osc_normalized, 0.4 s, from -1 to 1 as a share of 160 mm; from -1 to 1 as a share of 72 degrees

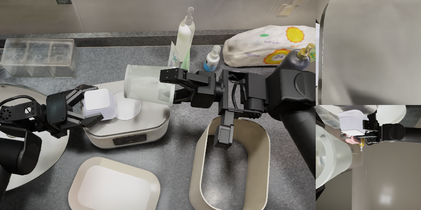R 440 -28 281, 13 99 -1, -1 1 100, 84. L 440 124 184, 18 -97 14, 98 18 -2, 67. Camera 147 5 854, 39 -5 -92, -2 -100 4

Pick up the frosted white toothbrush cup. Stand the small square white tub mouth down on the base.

[-0.004, -0.002, -0.001, 0.000, 0.000, 0.000, 0.20, 0.005, -0.007, -0.001, 0.000, -0.005, 0.000, 0.52]
